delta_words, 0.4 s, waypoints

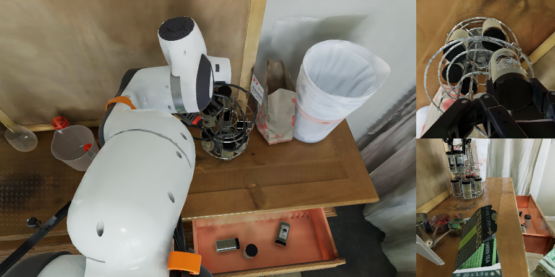R 1 664 476, 18 97 18, -72 1 70, 44. Camera 896, 0 87 49, 100 0 0

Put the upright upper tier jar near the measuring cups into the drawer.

R left 2 up 54 near 3 tipnear 1 tipleft 1 close 40
